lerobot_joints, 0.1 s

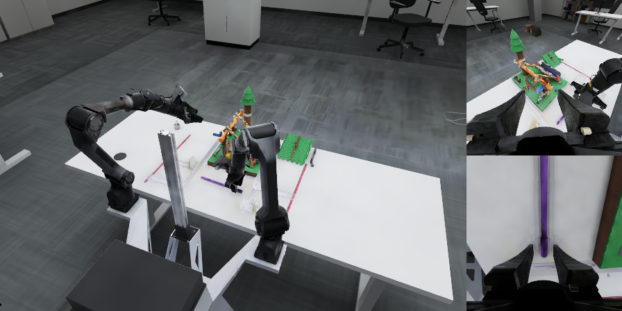R joints 40 109 -55 6 40 -50, 239 -75 31, 0 -1 -100, 100 -8 0, 37. L joints -6 68 -48 -62 37 72, 322 132 278, 63 -58 -52, -68 -73 0, 59. Camera -614 -423 926, 72 31 -62, 38 -92 -1
{"right_j1.pos": 40.3, "right_j2.pos": 109.0, "right_j3.pos": -55.4, "right_j4.pos": 5.6, "right_j5.pos": 40.5, "right_j6.pos": -49.7, "right_grip.pos": 37, "left_j1.pos": -6.3, "left_j2.pos": 67.9, "left_j3.pos": -48.1, "left_j4.pos": -61.9, "left_j5.pos": 36.9, "left_j6.pos": 71.7, "left_grip.pos": 60}

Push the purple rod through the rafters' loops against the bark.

{"right_j1.pos": 40.3, "right_j2.pos": 110.4, "right_j3.pos": -54.9, "right_j4.pos": 6.3, "right_j5.pos": 38.4, "right_j6.pos": -50.1, "right_grip.pos": 37, "left_j1.pos": -6.3, "left_j2.pos": 67.9, "left_j3.pos": -48.1, "left_j4.pos": -61.9, "left_j5.pos": 36.9, "left_j6.pos": 71.7, "left_grip.pos": 60}
